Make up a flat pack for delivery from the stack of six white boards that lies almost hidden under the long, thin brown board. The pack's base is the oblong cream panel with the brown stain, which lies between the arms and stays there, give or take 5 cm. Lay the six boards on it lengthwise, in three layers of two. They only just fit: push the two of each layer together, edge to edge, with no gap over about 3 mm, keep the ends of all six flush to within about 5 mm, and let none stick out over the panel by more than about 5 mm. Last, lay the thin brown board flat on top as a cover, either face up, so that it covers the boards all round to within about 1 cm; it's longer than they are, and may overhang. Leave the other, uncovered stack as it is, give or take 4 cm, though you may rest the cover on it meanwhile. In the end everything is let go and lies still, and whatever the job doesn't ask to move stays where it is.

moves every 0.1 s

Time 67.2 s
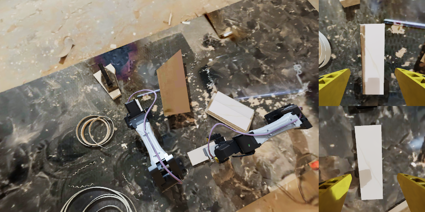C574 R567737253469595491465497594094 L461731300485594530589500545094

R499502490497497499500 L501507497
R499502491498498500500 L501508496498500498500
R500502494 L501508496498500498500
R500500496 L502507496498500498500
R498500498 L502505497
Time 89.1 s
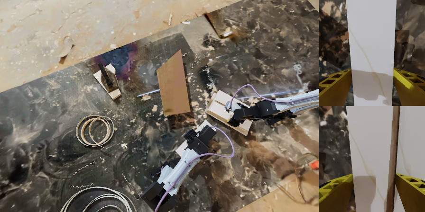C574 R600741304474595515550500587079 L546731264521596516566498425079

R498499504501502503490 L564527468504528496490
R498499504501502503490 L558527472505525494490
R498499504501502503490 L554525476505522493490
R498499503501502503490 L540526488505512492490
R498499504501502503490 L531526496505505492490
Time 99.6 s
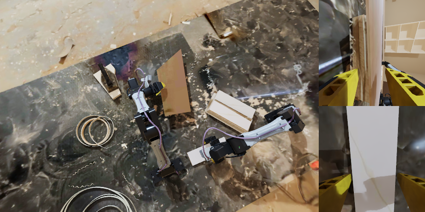C574 R567753251470595489462499593094 L498734348586528543529404505054

L498501501
hold
hold
hold
hold
hold
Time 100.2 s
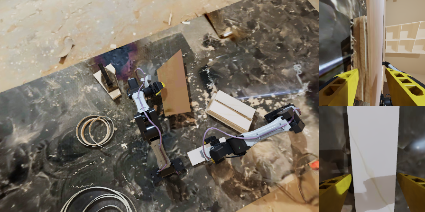C574 R567753251470595489462499593094 L498734348585529543530405505054

hold
hold
hold
R500500500499501500460
R500500500499501500460
R500500500499500500460
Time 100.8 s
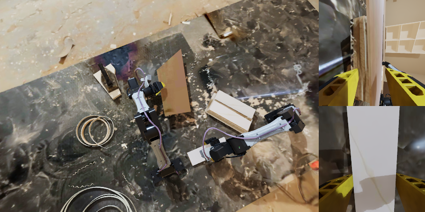C574 R567753251470595489462499593079 L498734348585529543530405505054

R500500500500500501460
R500487500500500501460
R500474500
R500451502
R500429502
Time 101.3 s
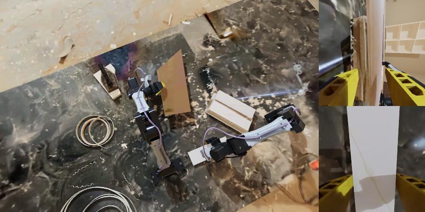C574 R568750252473596490462499593079 L498734348585529543530405506054

R507426516498506503490
R518431533498512504490
R535450557499520502490
R542466574500527502490
R542478584500531503490
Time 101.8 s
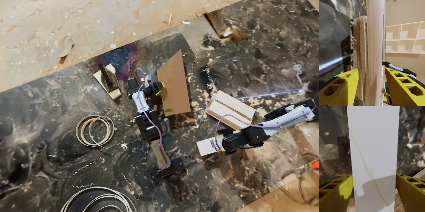C574 R581734266474596493477501597079 L498734348585529543530405506054

R538482585500533506490
R534481581500532508490
R532480579500532509490
R532481579501532509490
R535484580502532508490
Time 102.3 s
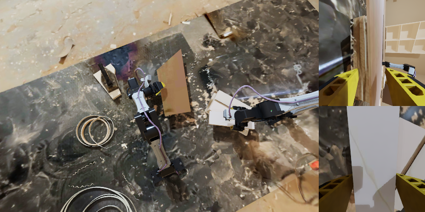C574 R598731298473596504517501599079 L498734348585529543530405506054

R537487579503530507490
R538488577503529506490
R532496565503524505490
R528505554503520504490
R517520533503512503490
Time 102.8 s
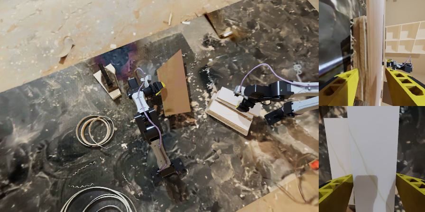C574 R612731324475596513549501587079 L498734348585529543530405505054

R507529519503506503490
R498524510504502505490
R492517508504501506490
R490508508504501506490
R491503508504501505490
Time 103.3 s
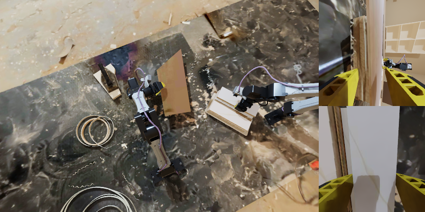C574 R613740326474595514552501586079 L498734348585529543530405505054

R495501507503501503490
R498500507503501502490
R499500507503501502490
R499500506503501502490
R499500505503501501490
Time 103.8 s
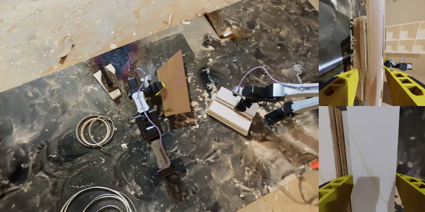C574 R612741326472595515552501586079 L498734348585529543530405505054

R499499504
R499499503
R500499502
hold
hold
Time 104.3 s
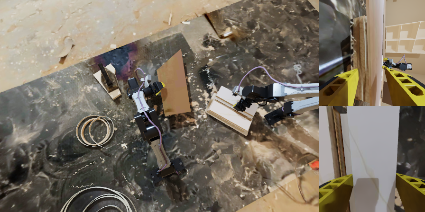C574 R612740327472594517552500585079 L498734348585529543530405505054

hold
hold
R500499500500500500514 L500499500500500500460
R500499500500500500510 L500499500500500500460
R500499500500500501509 L500497500500500500465
L500496500500500500486
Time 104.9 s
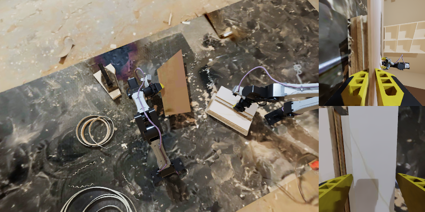C574 R612740327471594518552500585089 L498731348587524543525403504008

R502488499 L501491501500500501491
R503478499 L500496501498498508500
R504474501498505498500 L500492501497498510500
R503473504497510498500 L501483501497498510500
R508484508492526497500 L501472501497498509500
